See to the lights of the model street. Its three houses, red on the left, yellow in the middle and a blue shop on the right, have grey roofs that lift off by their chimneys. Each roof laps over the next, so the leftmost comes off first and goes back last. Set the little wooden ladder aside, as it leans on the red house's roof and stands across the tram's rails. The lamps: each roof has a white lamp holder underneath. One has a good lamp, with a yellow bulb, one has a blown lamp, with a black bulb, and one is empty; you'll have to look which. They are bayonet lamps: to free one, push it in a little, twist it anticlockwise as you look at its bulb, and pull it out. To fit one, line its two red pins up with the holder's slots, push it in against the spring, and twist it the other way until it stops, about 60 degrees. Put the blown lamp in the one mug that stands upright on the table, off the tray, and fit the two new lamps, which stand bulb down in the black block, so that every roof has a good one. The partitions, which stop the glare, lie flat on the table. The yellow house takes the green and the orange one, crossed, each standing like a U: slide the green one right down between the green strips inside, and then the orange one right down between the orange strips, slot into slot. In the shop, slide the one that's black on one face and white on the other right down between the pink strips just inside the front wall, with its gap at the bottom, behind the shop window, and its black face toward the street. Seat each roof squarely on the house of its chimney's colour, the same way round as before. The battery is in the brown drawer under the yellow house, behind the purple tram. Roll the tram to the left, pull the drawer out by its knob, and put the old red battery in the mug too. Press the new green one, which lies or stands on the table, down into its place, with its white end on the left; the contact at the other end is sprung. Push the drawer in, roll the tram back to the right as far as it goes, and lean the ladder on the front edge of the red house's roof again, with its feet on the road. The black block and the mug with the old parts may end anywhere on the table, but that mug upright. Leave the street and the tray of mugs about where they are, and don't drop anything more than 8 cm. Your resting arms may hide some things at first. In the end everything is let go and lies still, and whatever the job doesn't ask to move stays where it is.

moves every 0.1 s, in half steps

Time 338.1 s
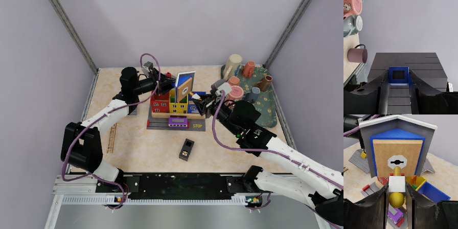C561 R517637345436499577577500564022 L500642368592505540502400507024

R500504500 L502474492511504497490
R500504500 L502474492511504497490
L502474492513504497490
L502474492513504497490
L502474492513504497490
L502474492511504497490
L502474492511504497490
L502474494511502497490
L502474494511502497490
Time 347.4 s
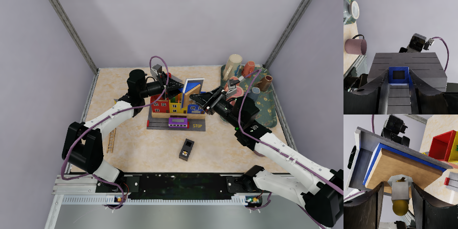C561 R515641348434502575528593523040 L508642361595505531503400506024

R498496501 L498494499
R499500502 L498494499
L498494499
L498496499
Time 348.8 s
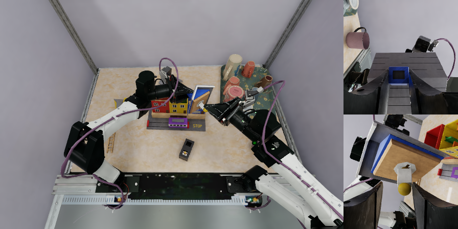C561 R530641336438505578535591522042 L519644355596510527510401500024

R577556520512514412500 L512594687548396593490
R576560540506516404500 L490594692555390605490
R574556532502506405500 L465586683561390617490
R579552521499500407500 L447582672566388629490
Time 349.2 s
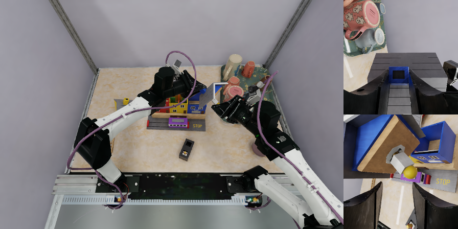C561 R541652343453530583571569516043 L529648367580526554540410485024

R594546506497496406500 L435568640566396637490
R607554501492496403500 L428538595566410637490
R614562490482492400500 L416512561561422631490
R619562481476490401500 L399500548556426626490
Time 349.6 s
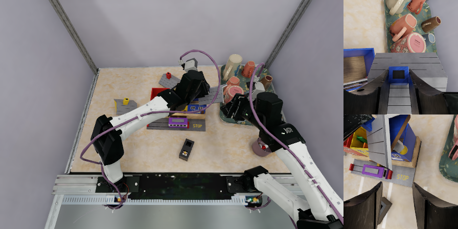C561 R553658345467548581592537515043 L533653372545538581583449477024

R612548475475490411500 L398516544548432611490
R605536471477488422500 L406532536538438603490
R585522474481490439500 L425552536522452576490
R570512479485494453500 L444556539512462551490
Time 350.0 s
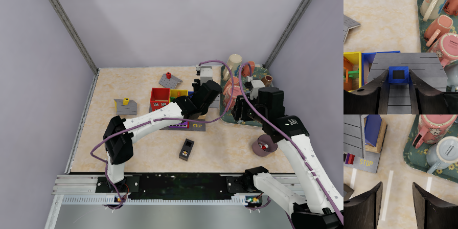C561 R565663344482563575598509517043 L532659370521536591598487483024

R550504482490496466500 L445540546506468533490
R537498485492496475500 L442526547506470524490
R521510481489498485500 L438504556507472514490
R510524478486500492500 L432474563510474503490
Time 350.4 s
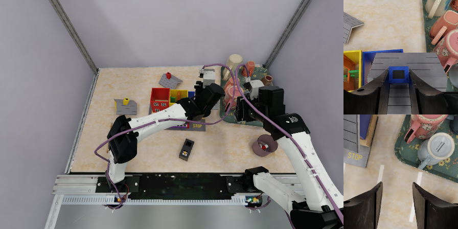C561 R568664344485567573598502518043 L532662371518536591598491484024

R508524477487500493500 L433468561510474501490
R509520480489500493500 L436468556510474501490
R511520480489500493500 L438470550510474503490
R509520480489500493500 L441470545510474503490
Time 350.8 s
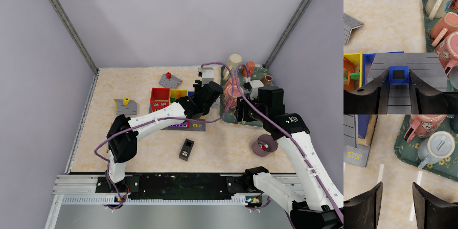C561 R568664343485567573598502518043 L532662372519537591598490484024

R509520480489500493500 L441470545510474503490
R511520480489500493500 L441470545512474503490
R511520480489500493500 L439470546512474503490
R511520480489500493500 L439470546512474503490
R511520480489500493500 L439472544509474504490
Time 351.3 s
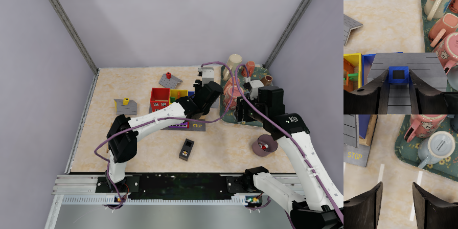C561 R568664343485567573598502518043 L532661372520536591598489483024

R511520480489500493500 L437472544509474504490
R511520480489500493500 L437474544509474506490
R511518482491500494500 L437474544509474506490
R509514488493500494500 L437474544509474506490
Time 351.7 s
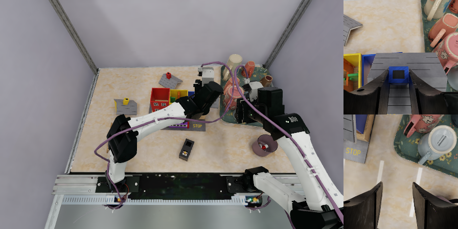C561 R568666342486570570598502517043 L532661372520536591598489483024

R506508493 L437472544509474506490
R505502497 L437474544509474506490
R504500499 L440474540509474504490
L445474535509476504490
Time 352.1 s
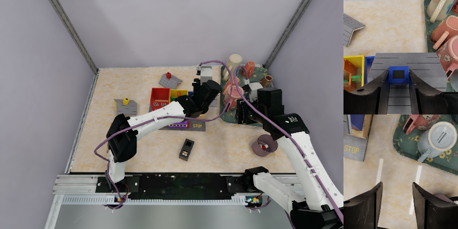C561 R569666341487571569599502517043 L531661374518536592598489485024

L449474530509478504490
L451474531509478504490
L451474531509478506490
L451474531509478504490
L451474531509478504490
L451474531509478504490
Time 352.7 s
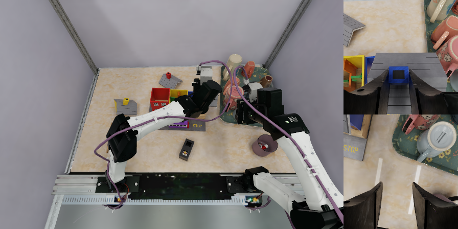C561 R569667341487571569598501517043 L531661374518536592598489485024

L451474531509478504490
L451474531509478504490
L451474529509478504490
L461474523509480504490
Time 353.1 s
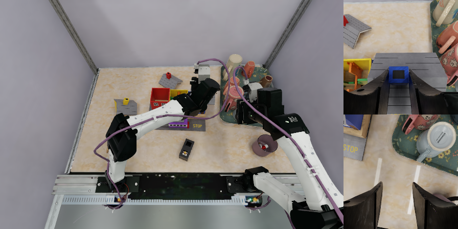C561 R569667341487571569598500518043 L528661377514535592599490488024

L474478512507486504490
L484482504505490503490
L487488501503492503490
L487490501503492503490
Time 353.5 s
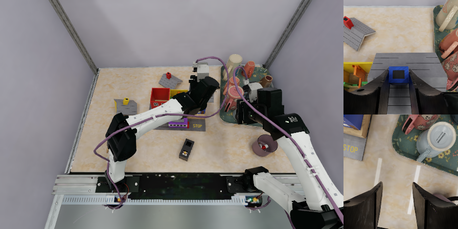C561 R569667341487571569598500518043 L526659378511533594599490491024

L488492499501494502490
L488494499501494502490
L488494499501494502490
L488494499501494502490
L488492499501494502490
L488492499501494502490
L490492499501494502490
L490492499502494501490
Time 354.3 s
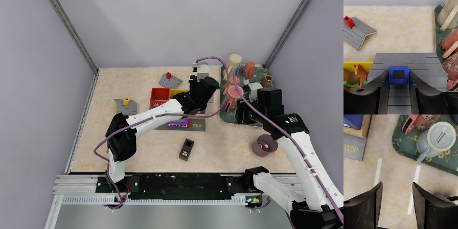C561 R569667341487571569598500518043 L526659378511534594599491492024

L492490500504494501490
L492492500502494501490
L492492500
L492492500
L492492500
L492494500
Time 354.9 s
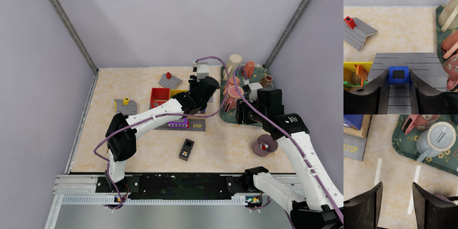C561 R569667341487571569598500518043 L525659378510534594599492493024

L494494500
L496494499
L498496499
L498496499
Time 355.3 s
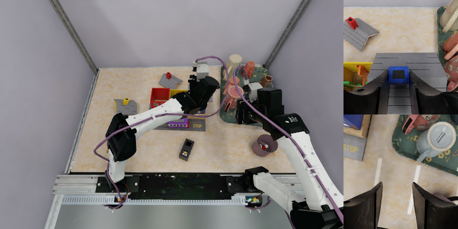C561 R569667341487571569598500518043 L525658378509533594599492494024

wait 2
L500520500499500504490
L504542501494500509490
L508568502491500512490
L511590505490500516490
L513604505487500519490
L515614506486500521490
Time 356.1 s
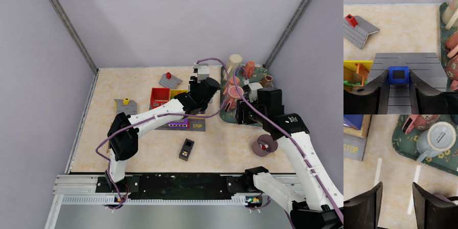C561 R569667341487571569598500518043 L525663379507535593600495494024

L513606505487500519490
L509592504490500516490
L506580502490500514490
L506576502490500514490
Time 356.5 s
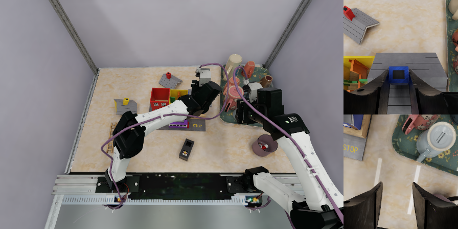C561 R569667341487571569598500518043 L526670379506538592600499494024

L506574502490500514490
L506576502490500514490
L502548499494500509490
L499524496497502503490
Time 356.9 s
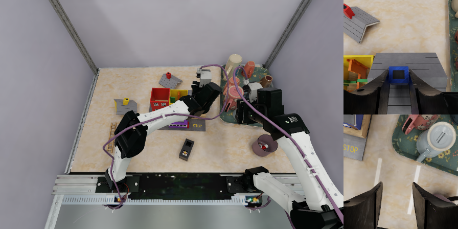C561 R569667341487571569598500518043 L526672380505539592600501495024

L499522496
L499522496
L499524496
L499524496
L501522496
L499522496
L499524496
L501524496
L499522496
L499522496
L499524496
L499524496
L499524496
L499522496497502503523
L499522496497502503523
L501522496497502503521
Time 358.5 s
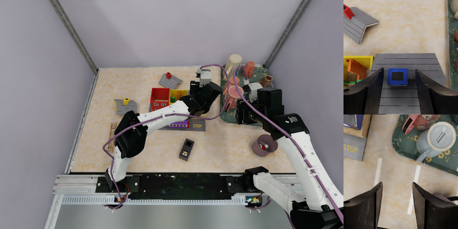C561 R569667341487571569598500518043 L527672380505538592600500495045

L500524494495502505500
L498526493494502507500
L498526493494502507500
L498526493494502507500
L498526493494502507500
L496526493494502507500
L492502492498502501500
L488476489501502498500
L483448485504500493500
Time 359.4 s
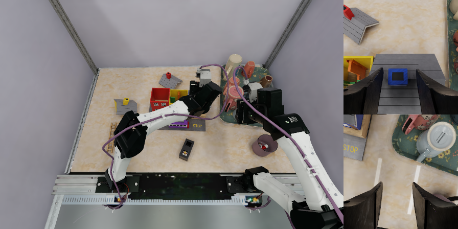C561 R569667341487571569598500518043 L527670380505538593600499495046

L479420484507500487500
L472396480510502484500
L465386476512502485500
L421412478508498500500
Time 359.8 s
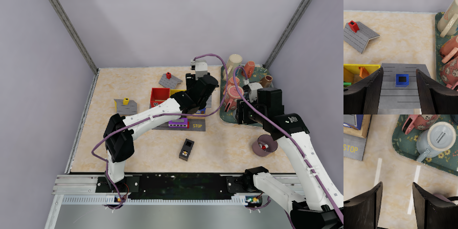C561 R569667341487571569598500518043 L523652378509530595599488494046

L381444480504494516500
L339486485500486533500
L312508493497480543500
L307524494496478547500
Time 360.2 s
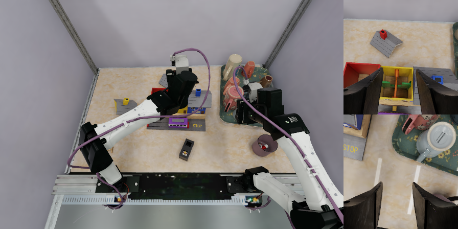C561 R569667341487571569598500518043 L499644375500527596600496501046

L310530492496478547500
L317546490494478548500
L323554489494478548500
L333572492492476547500
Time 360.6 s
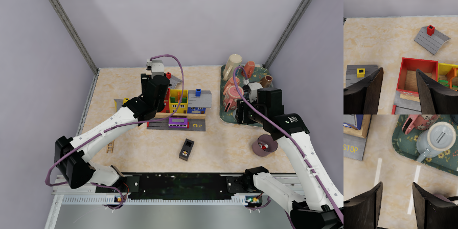C561 R569667341487571569598500518043 L472647373484527595598514513046

L342582494489478549500
L353598501488478546500
L362608506486478546500
L386634516481484543500
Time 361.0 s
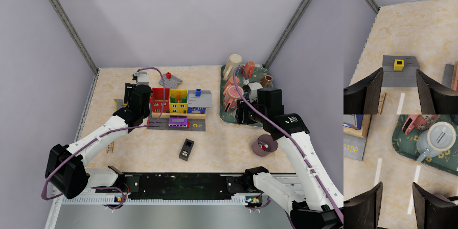C561 R569667341487571569598500518043 L447661372465527590590536524046

L407652524476492537500
L438640532479498526500
L462624536481504516500
L484586529488506507500
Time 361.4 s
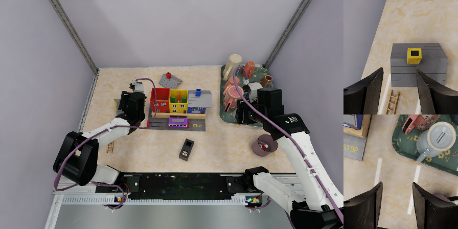C561 R569667341487571569598500518043 L432682373454531583581553526046

L494558521491506502500
L500530515496506501500
L504514509496504501500
L504514507496504501500
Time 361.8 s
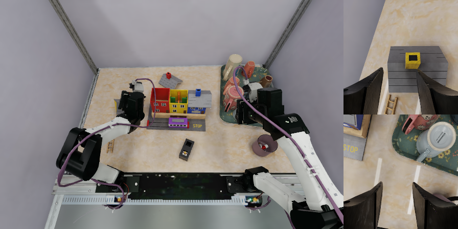C561 R569667341487571569598500518043 L431684376454531583581553525046

L505516505494504500500
L505516505494504500500
L505516505494504500500
L505516505494504500500
L505516505494504500500
L503516505496504501500
L503514505
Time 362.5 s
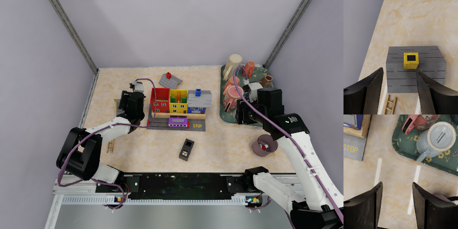C561 R569667341487571569598500518043 L431684376455531584582552524046

L501512504
L501510502
L499508502
L499508502
L499508502
L499508502
L499508502
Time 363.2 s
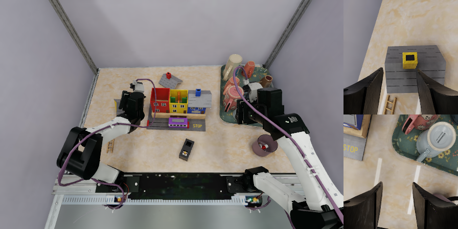C561 R569667341487571569598500518043 L431685376456532584582553523046

L499508502
L499504502
hold
hold
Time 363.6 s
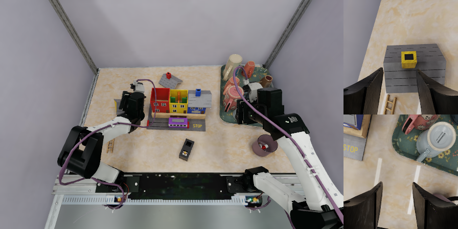C561 R569667341487571569598500518043 L431686376456533583581554522046

hold
L500502516507498496504
L499508529512498493500
L492522537512498493500
L490528539510498492500
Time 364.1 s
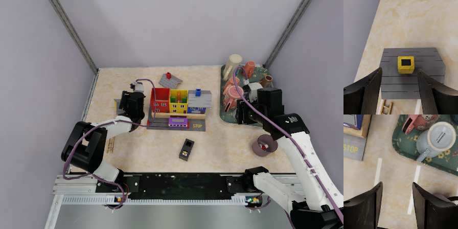C561 R569667341487571569598500518043 L430689380455532583582552525049

L489526534508498494500
L491524529505500497500
L494518521
L495514517502500499500
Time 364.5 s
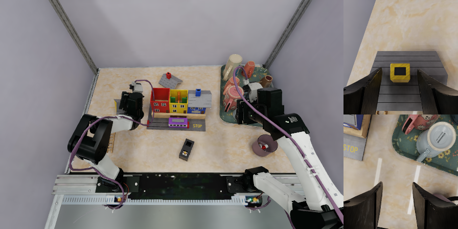C561 R569667341487571569598500518043 L428695383454532583582551526049

L498506508500500500500
L498506501496500501500
L499504498
L499504498
L499504498
L499504498
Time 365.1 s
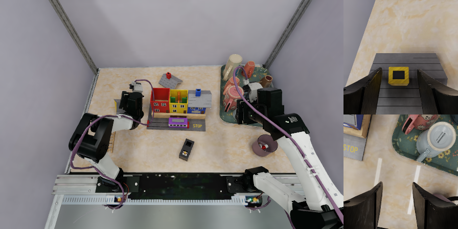C561 R569667341487571569598500518043 L428695384454532583582551526049

L499504498
L499504496
L499504496
L499502496
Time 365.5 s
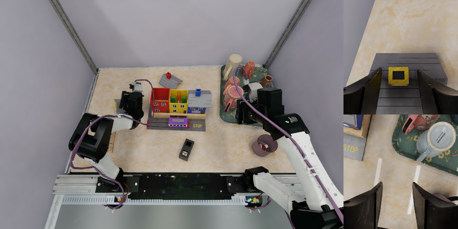C561 R569667341487571569598500518043 L428695384454532583582551525049

L499504496
L499504496
L499504496
L499504496
L499504496
L499502496498498501460
L499502496498498499460
L499502498500498500462
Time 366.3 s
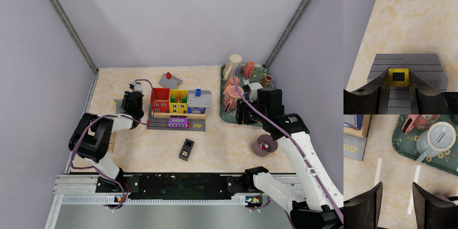C561 R569667341487571569598500518043 L427695384454532582582552525024

L501504498500500500477
L501504498500500500477
L501502498500500500477
L501504498
L501504498
L501502498
L501504498
L501472498509500496490
L501440498518500494490
L502408494525502490490
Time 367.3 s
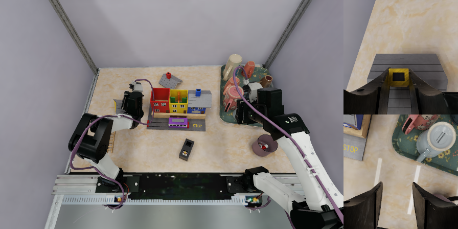C561 R569667341487571569598500518043 L427694383454532583582552525024

L502378492535502486490
L512344518542506474490
L521328540545510462490
L539342574532516457490
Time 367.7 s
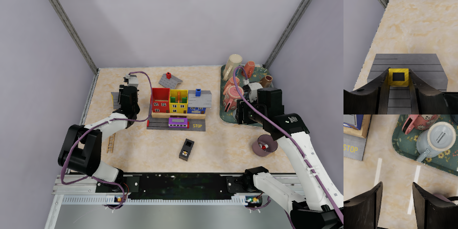C561 R569667341487571569598500518043 L428680384458526587586543529024

L554356595522522454490
L593356580516528453490
L624364563514532452490
L651382531510532453490
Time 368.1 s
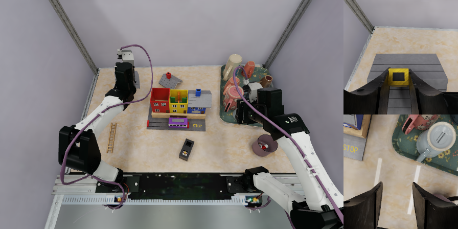C561 R569667341487571569598500518043 L438653399472523593595519523024

L668388506512530454490
L671404478513522456490
L658414462515514456490
L653430443515510456490
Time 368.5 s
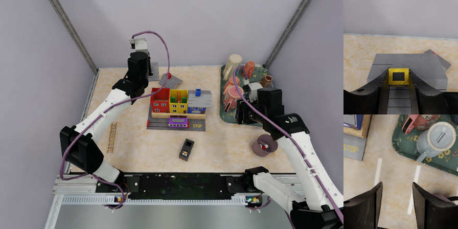C561 R569667341487571569598500518043 L464640396491524597600502509024

L647436428517508457490
L640456414517508457490
L633464402517508457490
L616498418511506466490
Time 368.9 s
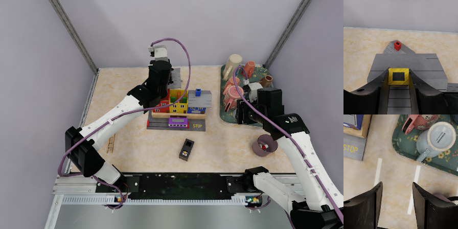C561 R569667341487571569598500518043 L489641383504525597599490499024

L603528438507506475490
L569528472507500481490
L546528499505496487490
L528522513504494491490
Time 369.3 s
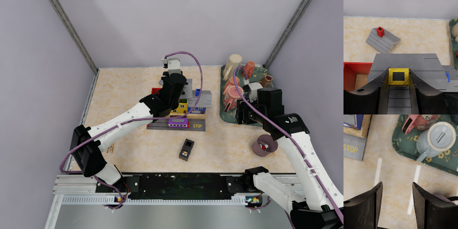C561 R569667341487571569598500518043 L499649376509528596599489494024

L519512513506494491490
L505502512505498495490
L493500513502500501490
L493496511
